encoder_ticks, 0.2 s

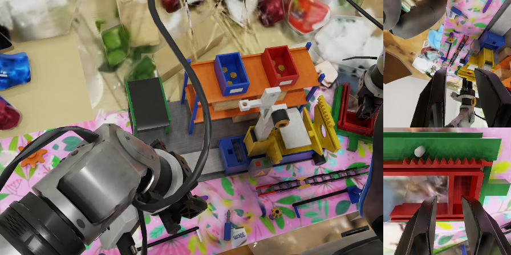R joints -83 -45 134 52 -107 -17 -47, 286 -281 38, -5 -4 -100, -84 55 2, 24. L joints -90 99 -66 -45 104 -55 45, 159 98 212, -4 -52 -85, 97 18 -16, 27. Camera 20 194 715, 40 -21 -89, -28 -95 10
1106,1535,3571,2638,825,1853,1514,24,1029,3172,1294,1533,3226,1420,2564,27

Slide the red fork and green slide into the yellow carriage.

1020,1480,3590,2517,817,1811,1531,29,1029,3172,1294,1533,3226,1420,2564,28
